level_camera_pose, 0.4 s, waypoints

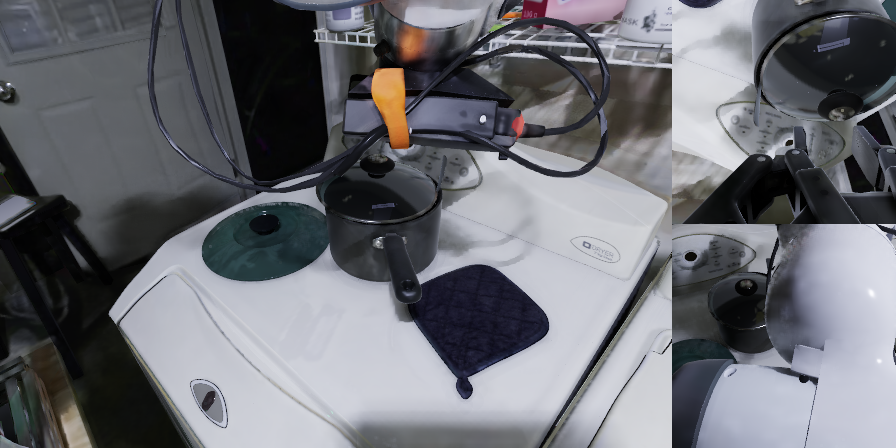R 71 197 474, 1 79 62, -98 -10 15, 39. Camera 439, -5 56 82, 100 8 0
R518549368501579562402490515039

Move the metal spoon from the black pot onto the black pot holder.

R535554376492574567400491497040
